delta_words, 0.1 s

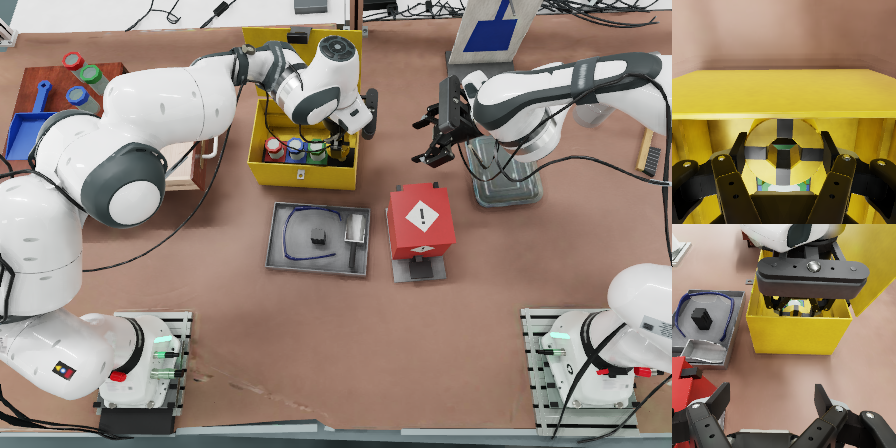R 148 867 496, -70 71 7, 9 0 100, 88. L -37 957 550, -2 100 -1, -9 -1 -100, 65. Camera 1038, -4 95 32, 100 5 0

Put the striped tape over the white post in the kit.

R right 0 close 1 L right 8 down 1 away 2 tipaway 1 tipright 1 close 40
